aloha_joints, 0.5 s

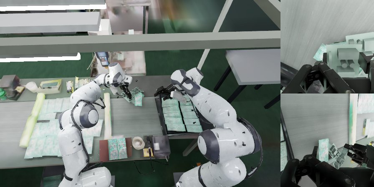R joints 10 1 -6 -124 45 119 -22, 531 -127 287, 0 63 -78, 0 78 63, 88. L joints 16 47 -38 -83 11 117 41, 666 100 121, -16 -26 -95, 86 44 -26, 60. Camera -88 40 1250, 57 -3 -82, -4 -100 0
[0.283, 0.826, -0.659, -1.450, 0.185, 2.044, 0.719, 0.69, 0.171, 0.009, -0.100, -2.157, 0.788, 2.073, -0.390, 1.00]

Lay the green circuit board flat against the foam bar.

[0.458, 0.845, -0.775, -1.513, -0.085, 2.001, 0.702, 0.23, 0.122, 0.243, -0.095, -2.065, 1.226, 1.911, -0.704, 1.00]
